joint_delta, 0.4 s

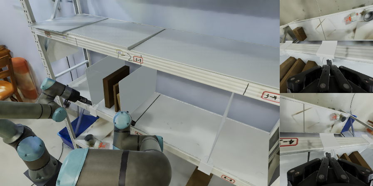R joints 119 -88 130 -178 -87 23, 423 56 22, 59 41 -70, -26 91 32, 0. L joints 82 -109 146 -170 -109 -6, 421 337 21, 58 -41 -70, 26 91 -32, 0. Camera -161 -411 778, 68 43 -60, 53 -85 0

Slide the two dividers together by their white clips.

R512510489500492508499 L437488510488542451499
